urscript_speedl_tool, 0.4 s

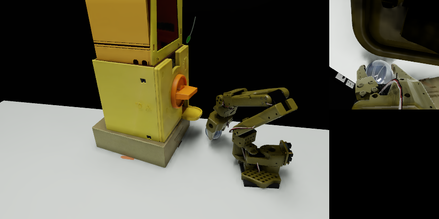R 129 420 564, -13 95 27, -78 7 -62, 45. Camera 446, -3 50 86, 100 5 0

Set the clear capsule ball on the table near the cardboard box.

speedl(in_tool([-0.002, -0.001, -0.001, 0.00, 0.00, 0.00]), a=5)
rq_move(121)
